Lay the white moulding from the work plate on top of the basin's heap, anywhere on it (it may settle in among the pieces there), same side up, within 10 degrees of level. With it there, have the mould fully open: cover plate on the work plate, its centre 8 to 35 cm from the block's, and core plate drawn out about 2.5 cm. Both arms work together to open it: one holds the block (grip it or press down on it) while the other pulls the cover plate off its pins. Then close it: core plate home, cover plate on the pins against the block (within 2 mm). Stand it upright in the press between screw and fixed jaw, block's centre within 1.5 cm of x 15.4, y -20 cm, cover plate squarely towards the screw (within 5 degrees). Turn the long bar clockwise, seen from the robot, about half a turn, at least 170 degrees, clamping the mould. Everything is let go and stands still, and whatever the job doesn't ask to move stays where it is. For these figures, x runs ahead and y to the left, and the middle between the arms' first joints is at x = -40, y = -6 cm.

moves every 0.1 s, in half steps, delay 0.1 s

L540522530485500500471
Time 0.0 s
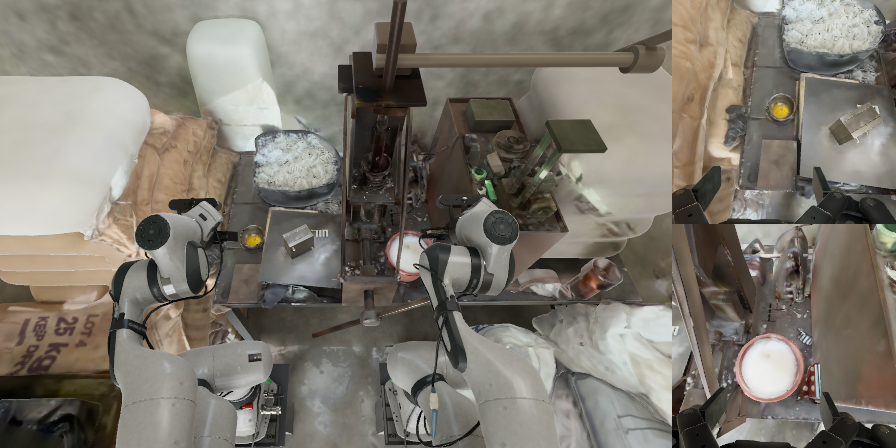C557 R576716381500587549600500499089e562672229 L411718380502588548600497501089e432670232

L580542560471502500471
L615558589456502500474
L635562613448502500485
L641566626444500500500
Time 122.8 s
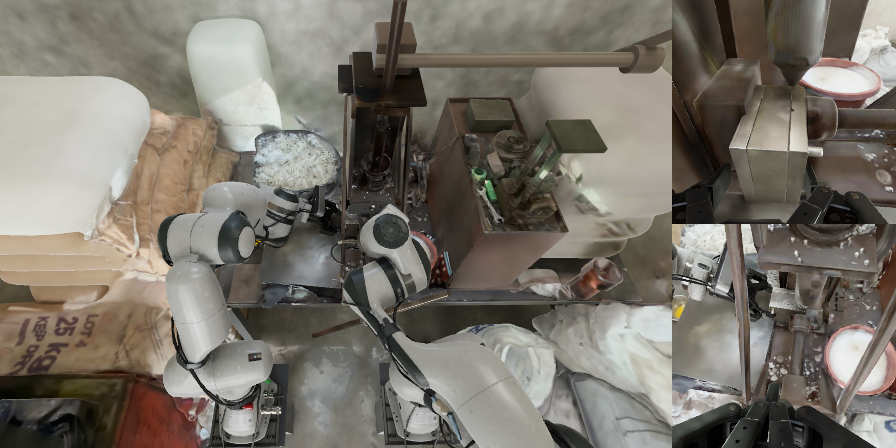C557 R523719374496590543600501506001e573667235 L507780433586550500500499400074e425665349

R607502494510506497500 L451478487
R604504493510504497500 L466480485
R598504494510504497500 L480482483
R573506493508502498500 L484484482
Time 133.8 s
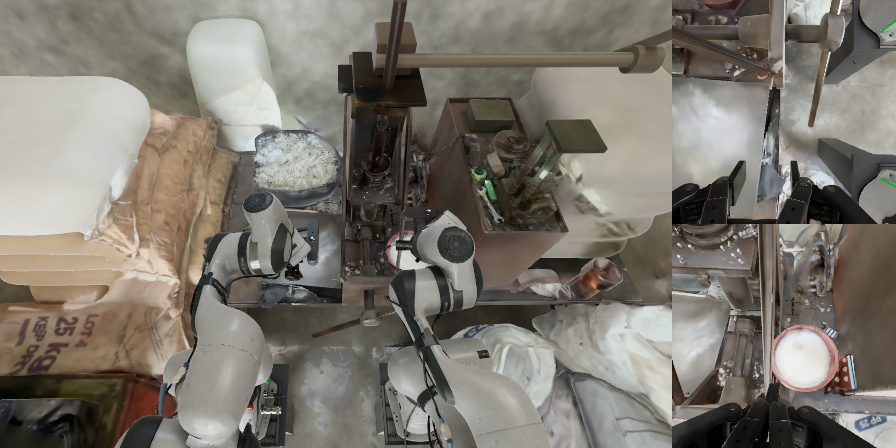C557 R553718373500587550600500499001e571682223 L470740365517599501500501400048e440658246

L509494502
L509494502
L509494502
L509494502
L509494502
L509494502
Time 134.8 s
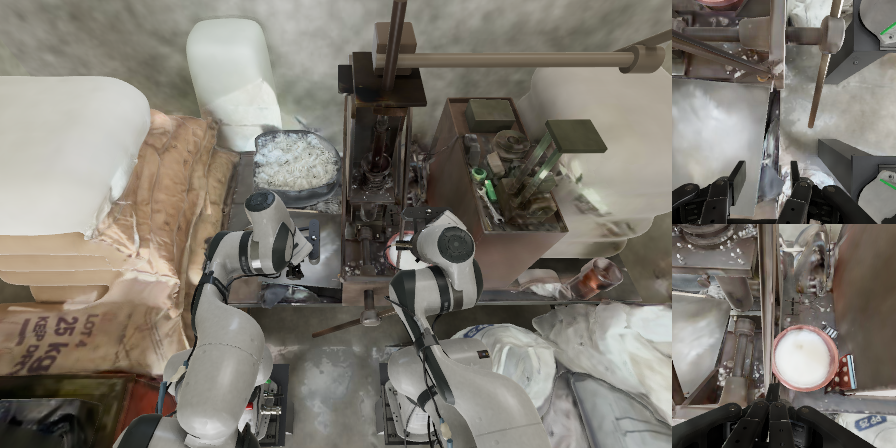C557 R553718373500587549600500499001e571682223 L471739365517599501500501400048e440658246

hold
L504504499e495496504
L512520497498498501500e479488512
L527544492497498503500e456476527
L545572489497496505500e434462546
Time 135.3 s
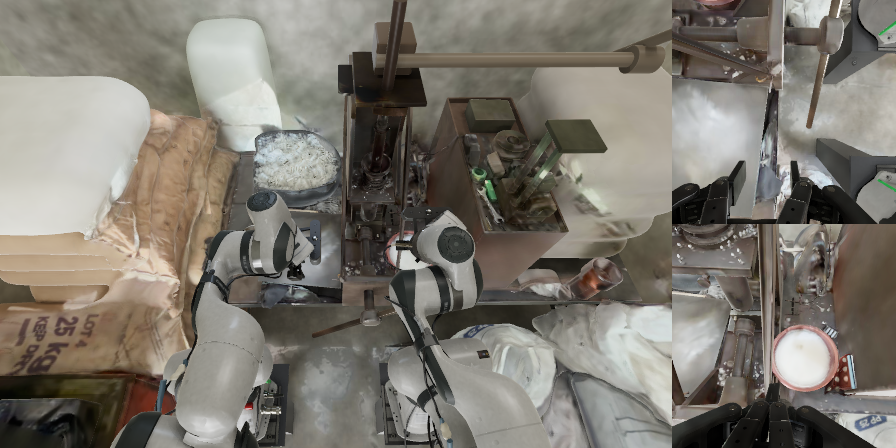C557 R553718373500587549600500499001e571682223 L472740364516599499500499400048e438657248

L561600480498496507500e419452567
L573624464498496509500e415446589
L581640448498496509500e425446607
L582646431500498508500e443450619
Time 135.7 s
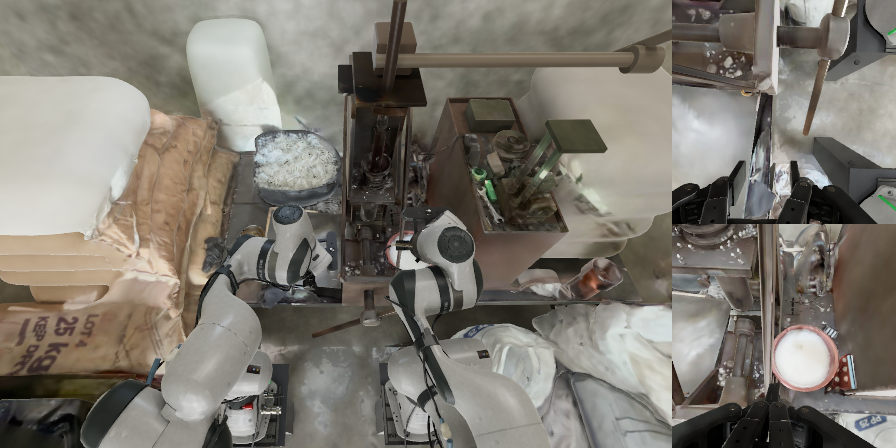C557 R553718373500587549600500499001e571682223 L483755359509600499502498400048e428650258

L576644418500500508500e464458621
L566636412502502506500e487466614
L552618414504504505500e504474599
L537596427e512482578
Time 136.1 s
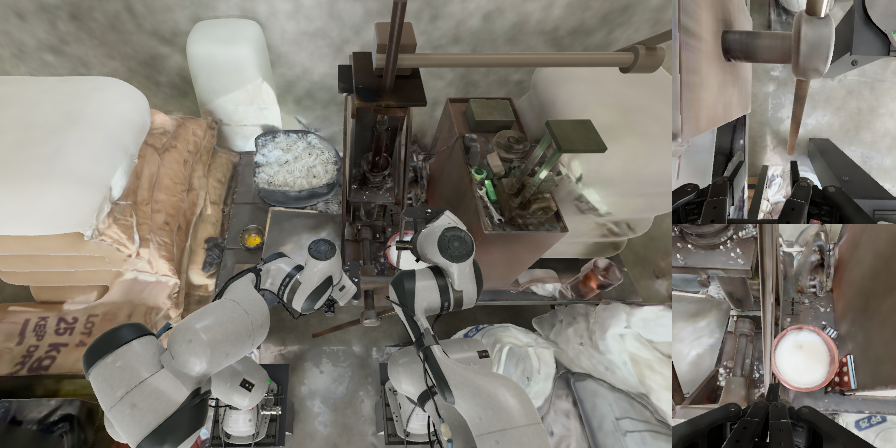C557 R553718373500587549600500499001e571682223 L496775345504600499500499400048e423645273

L519566449e511490553
L505538476e504496528
L494518495
L492508507
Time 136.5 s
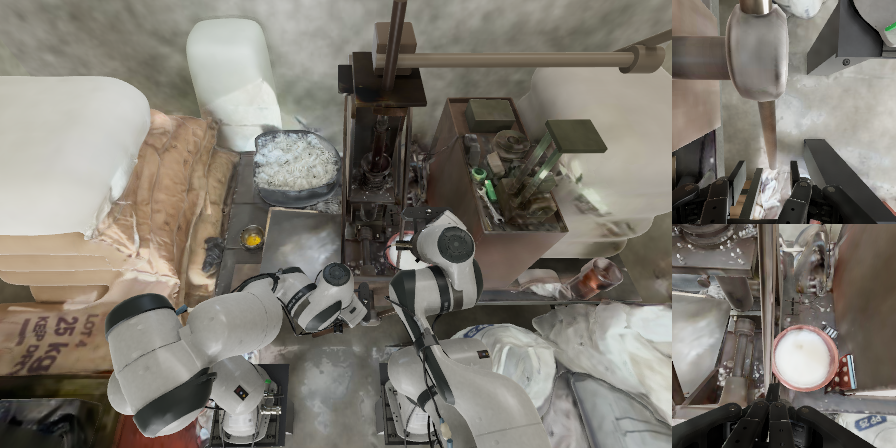C557 R553718373500587549600500499001e571682223 L499782338502600498499498400048e425643281

L490504507
L492504507
L491504505
L491504505
L491504505
L491504505
L491504505
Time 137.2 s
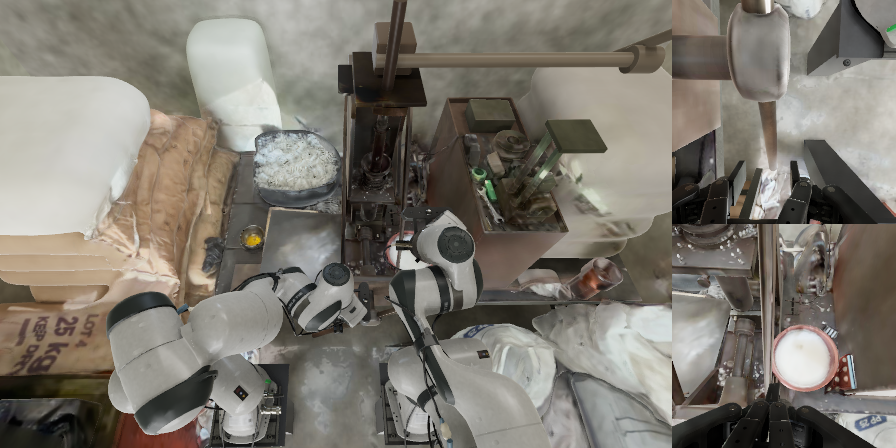C557 R553718373500587549600500499001e571682223 L499783338503600499500499400048e425643281

L490504503
L492502500
L494498500
L496496501
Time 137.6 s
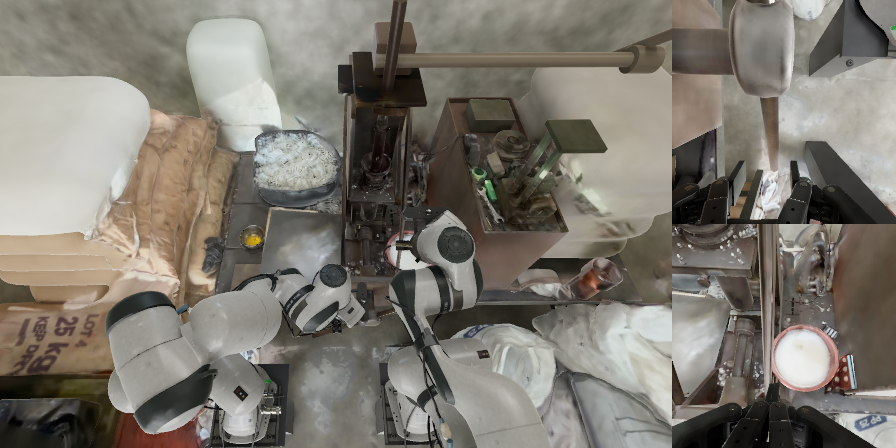C557 R553718373500587549600500499001e571682223 L498784339504600499500499400048e425643281

L498494501
L501494502
L500494500
L500494500
L500494500
L498494501
L498494501
L498496501
L498496501
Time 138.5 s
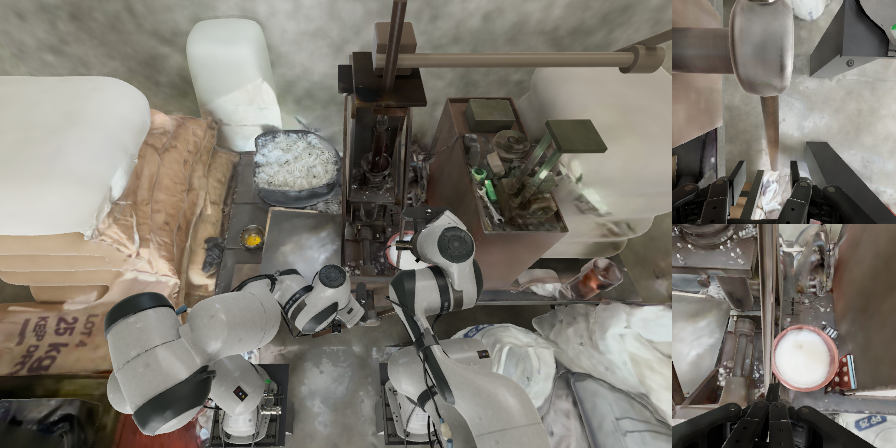C557 R553718373500587549600500499001e571682223 L498783339504600500500500400048e424643281

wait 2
L498522501499502496500
L494548502498502492500
L493574498497504488500
L493590496494504487500
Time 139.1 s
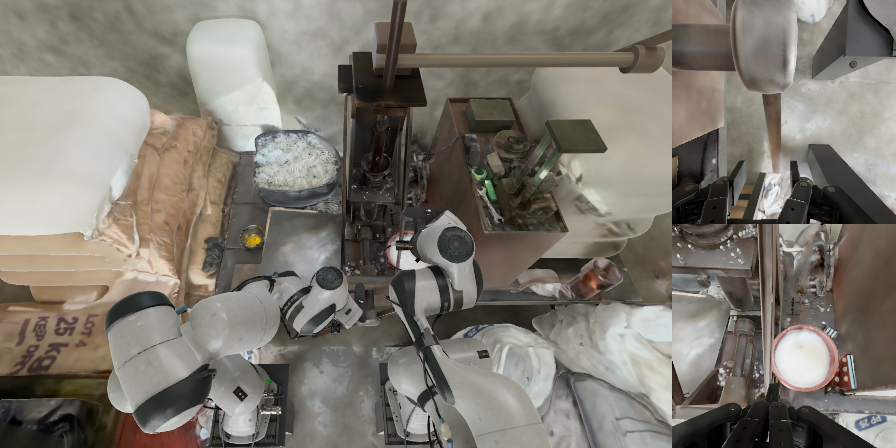C557 R553718373500587549600500499001e571682223 L498787339508600501500501400048e426643284

L494598495492506488500
L495596497493506490500
L498576501494504493500
L501568502495504497500
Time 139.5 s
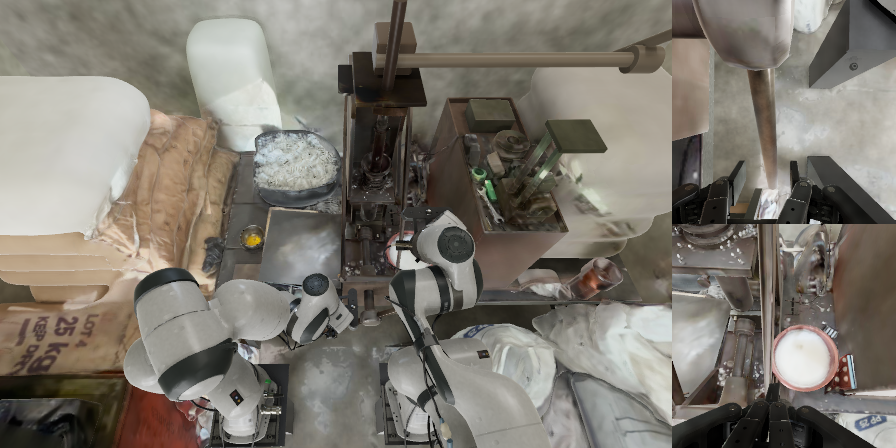C557 R553718373500587549600500499001e571682223 L496799338515599499499499400048e434643294

L506560505497504497500
L512554507
L514544506
L517542508
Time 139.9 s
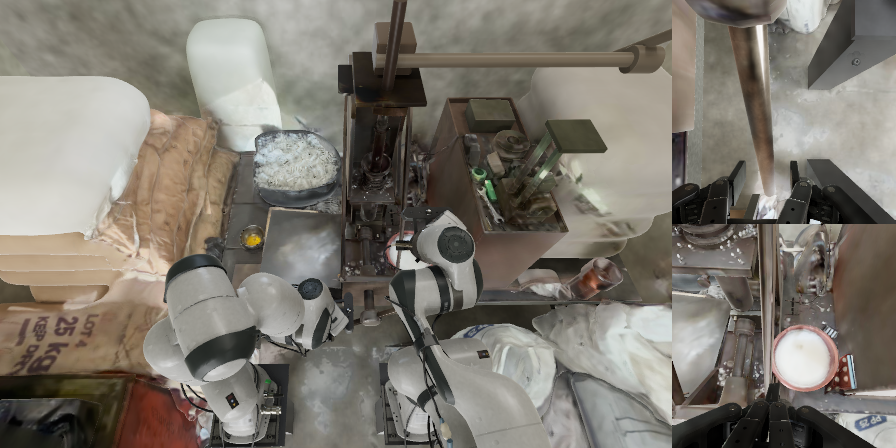C557 R553718373500587549600500499001e571682223 L494805338516599498498498400048e442644300

L519536507
L520534505
L519534501
L519534501
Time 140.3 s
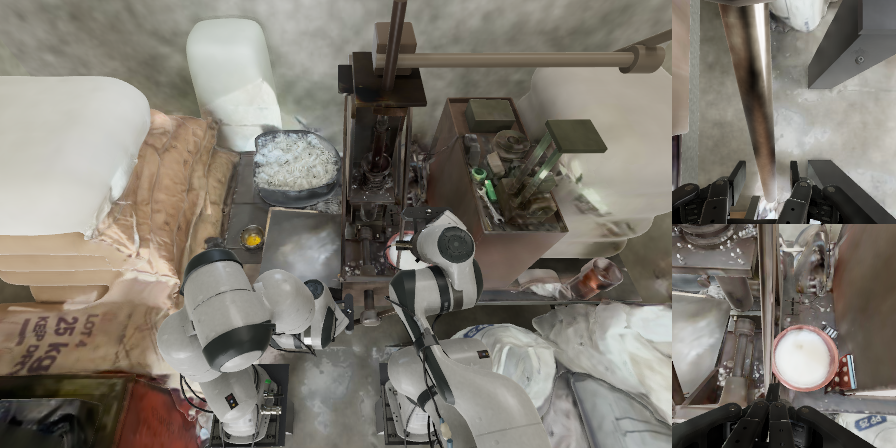C557 R553718373500587549600500499001e571682223 L495808339516599498498498400048e448646303

L517534501
L516528504
L514524504
L512518505
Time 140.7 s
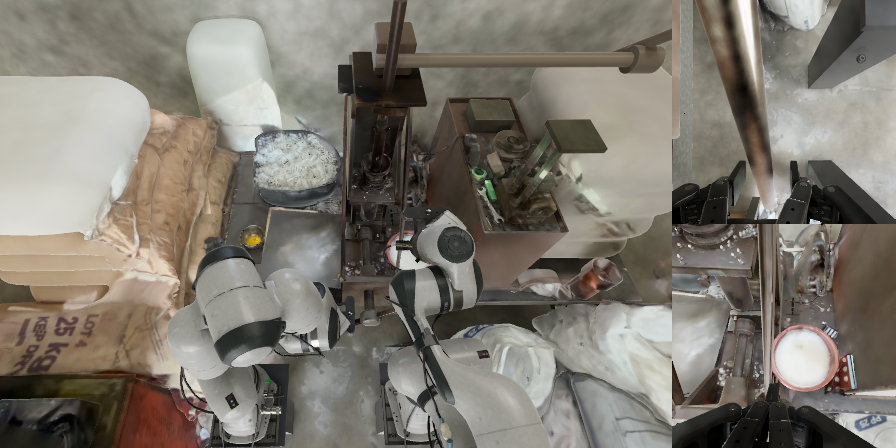C557 R553718373500587549600500499001e571682223 L496811338516599498497499400048e452648305

L512514505
L512512505
L511510503
L509510504
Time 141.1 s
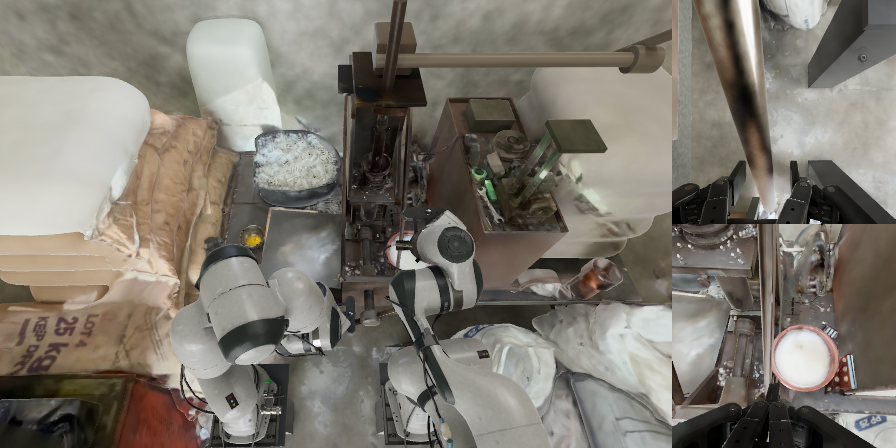C557 R553718373500587549600500499001e571682223 L496812338516599498497498400048e453648306

L509510504
L509510504
L509510504498500499460
L509510504498500499460
L509510504498500499460
L511510503498500499467
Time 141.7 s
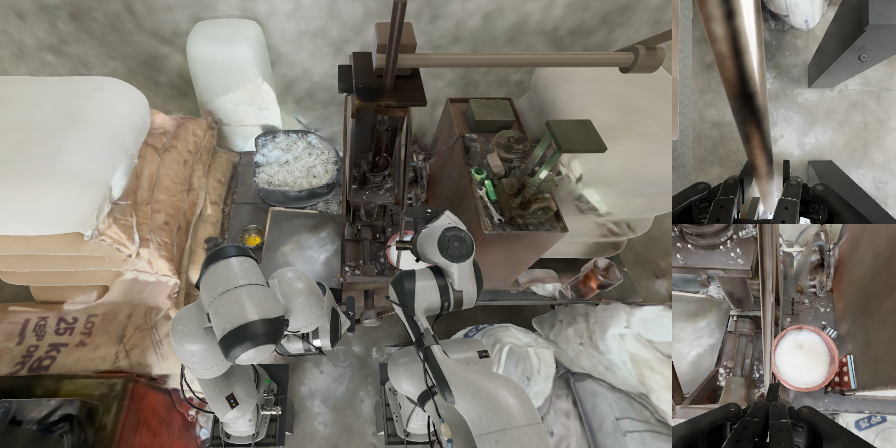C557 R553718373500587549600500499001e571682223 L496812339516599498497499400028e453648306

L512510499497500497477
L512512497495502497479
L512512497496502499479
L512510497496502499479
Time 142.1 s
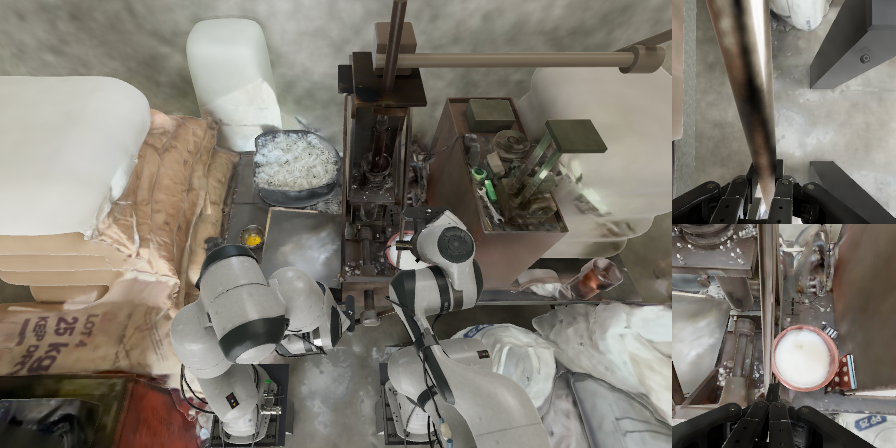C557 R553718373500587549600500499001e571682223 L496812339516599499498499400021e453648307

L512510497
L512510497
L512510497
L512510497
L512510497
L510510497
L507508496
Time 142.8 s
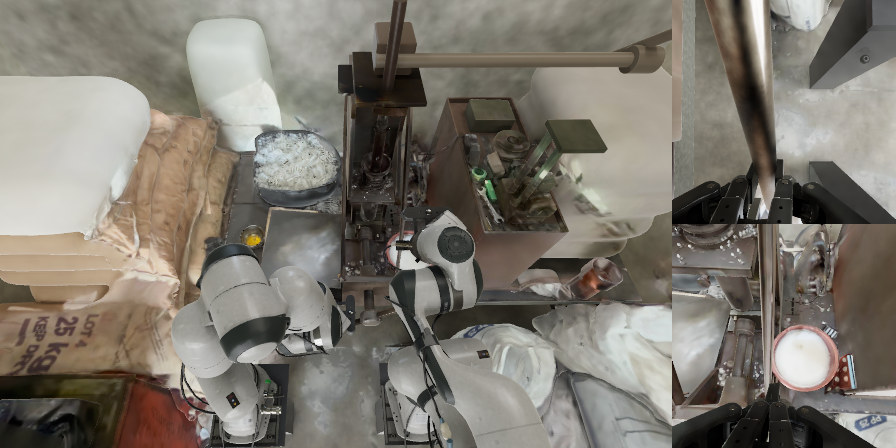C557 R553718373500587549600500499001e571682223 L496812339516599498497499400021e454649307

L505506496
L503504497
L501502496
hold
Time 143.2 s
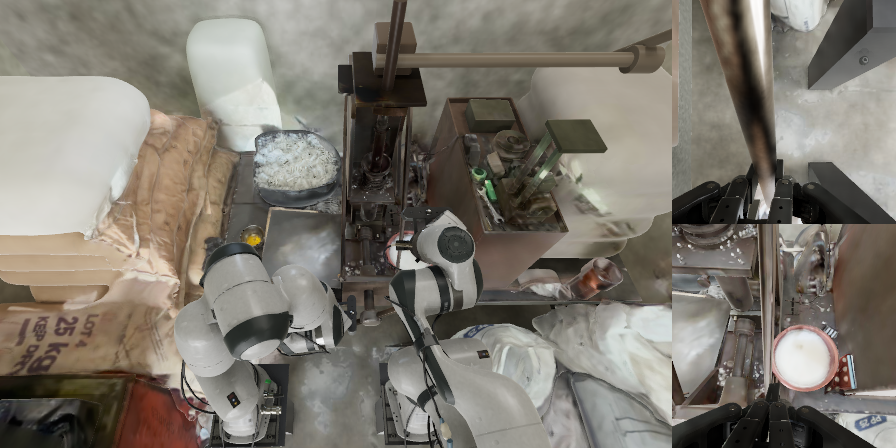C557 R553718373500587549600500499001e571682223 L497813339516599497497498400021e455649308

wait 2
L487490498500498506490
L472478498502498514490
L449450498506492529490
L427422498514486540490e351454445
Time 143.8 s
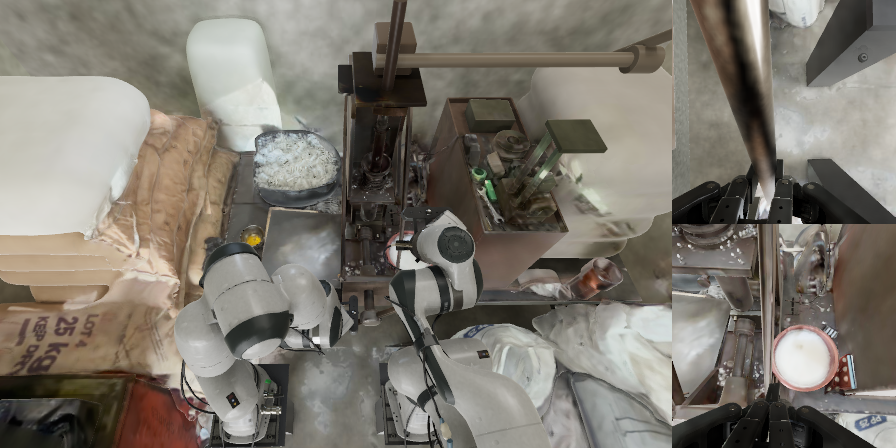C557 R553718373500587549600500499001e571682223 L498813339511599496495496400021e453649308

L412392498512488536490e309450424
L404366499509490533490e274452403
L410374499510490526490e287458405
L422374496500492508490e283466411
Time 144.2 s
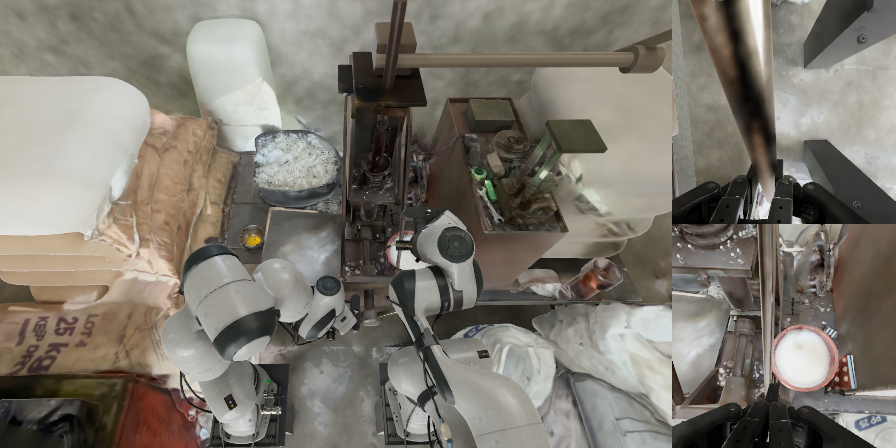C557 R553718373500587549600500499001e571682223 L491807339498600494495494400021e442646304

L446386493491494484490e291480425
L471410492477494465490
L488430489470496454490
L497444488464496454490
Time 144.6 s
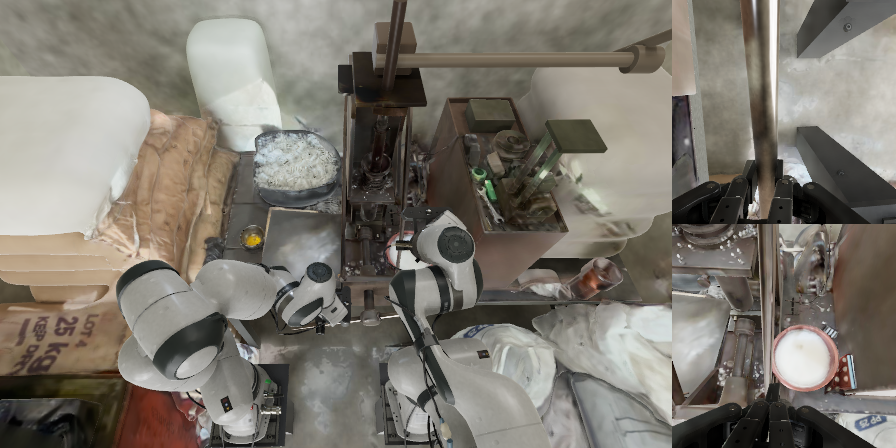C557 R553718373500587549600500499001e571682223 L484795339504599486496486401021e422643298

L506452486462494455490
L513456486459492458490
L518456484457490460490
L520456484454486463490
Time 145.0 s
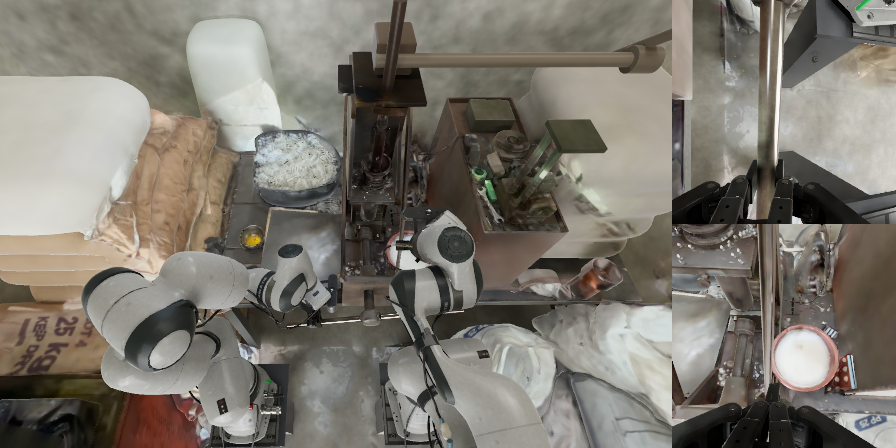C557 R553718373500587549600500499001e571682223 L483790339523592468495469405021e411644300

L522454481453484468490
L522452481450480473490
L521452479448480478490
L519450480446480486490
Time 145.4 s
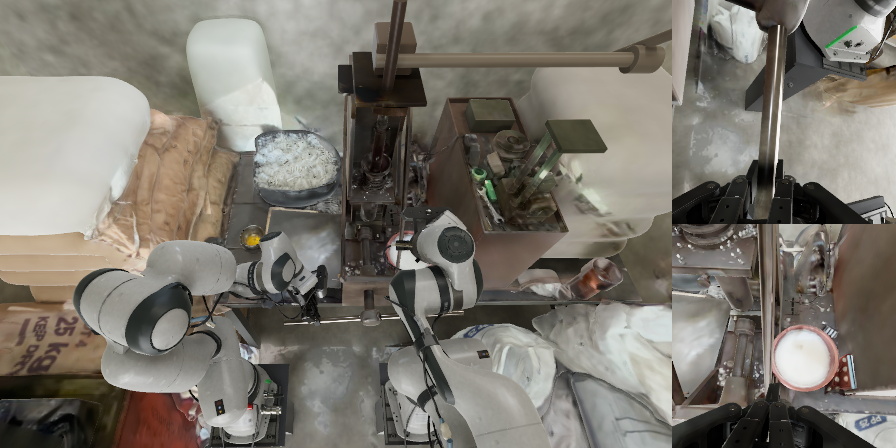C557 R553718373500587549600500499001e571682223 L483785338539579452497450414021e409645303

L519450478442480494490
L516450477442480502490e581494535
L516452477442480508490
L516456475441480513490
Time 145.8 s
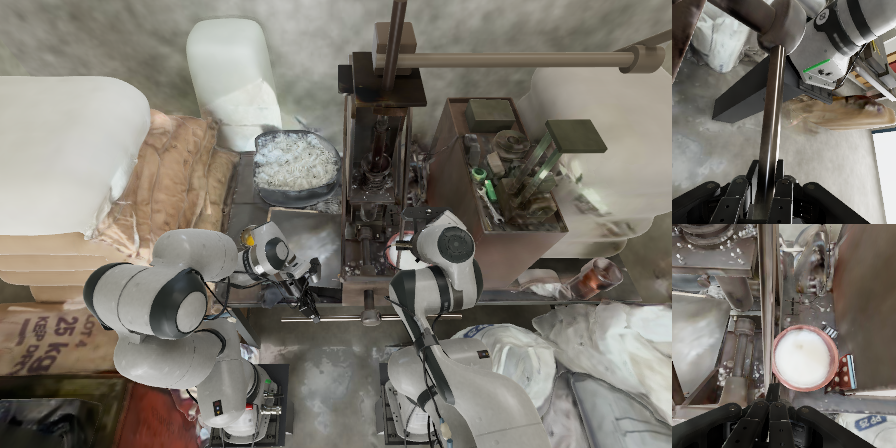C557 R553718373500587549600500499001e571682223 L482778338546565439502431428021e416644308

L514456475440478515490
L513456473439476518490
L511458474439476520490
L511460472440476524490
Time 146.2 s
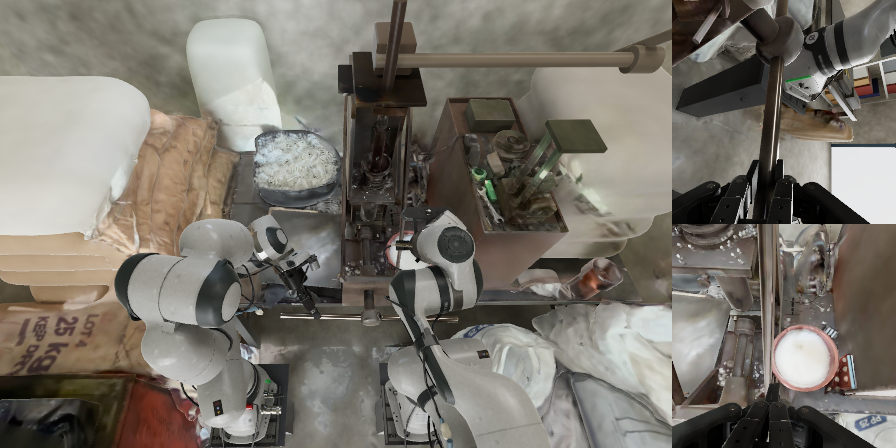C557 R553718373500587549600500499001e571682223 L483773338549552430511417445021e428645312

L509462473441476525490
L507462473441476525490
L507460473443476527490
L507460475444476529490
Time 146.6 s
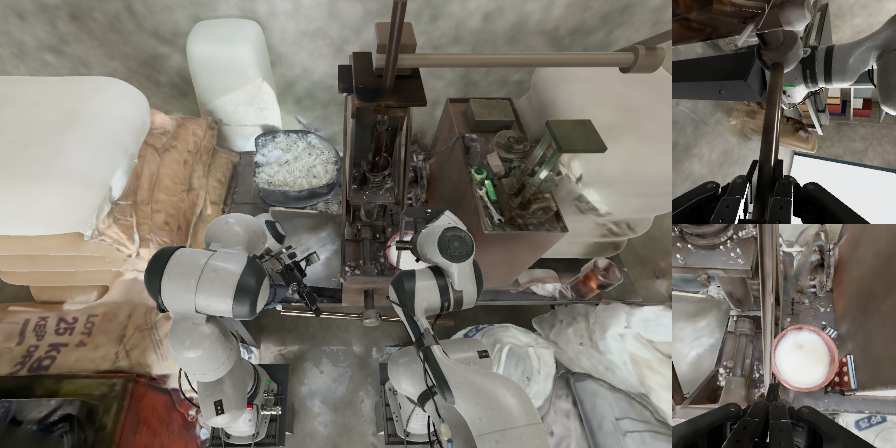C557 R553718373500587549600500499001e571682223 L484767338554539425524408469021e439647315

L507460475444476531490
L510458476445476533490
L510456478445478533490
L511456480447478534490
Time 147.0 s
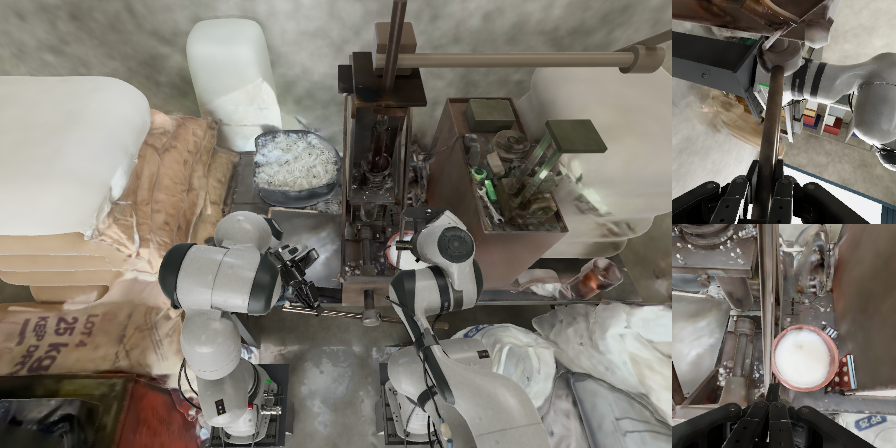C557 R553718373500587549600500499001e571682223 L486761337559527424539408497021e443648318

L513456480447478534490e473492491
L515454481450476535490
L518454482452474535490
L527452484454472536490
